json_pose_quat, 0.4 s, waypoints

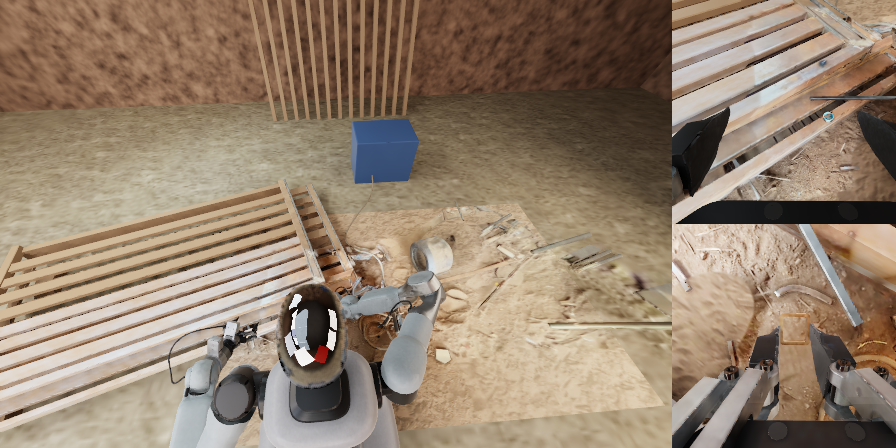R 376 -67 185, 19 19 -96, 68 -74 -1, 21. L 302 327 436, 78 -23 -58, -28 -96 0, 92. Camera -100 -35 1562, 63 -4 -77, -7 -100 -1
{"right": {"position": [0.376, -0.067, 0.185], "rotation": [0.052, -0.923, -0.360, -0.125], "gripper": 0.021}, "left": {"position": [0.302, 0.327, 0.436], "rotation": [0.066, 0.879, -0.125, 0.455], "gripper": 0.092}}

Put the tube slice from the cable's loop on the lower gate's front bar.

{"right": {"position": [0.409, 0.011, 0.225], "rotation": [0.041, -0.946, -0.292, -0.136], "gripper": 0.000}}
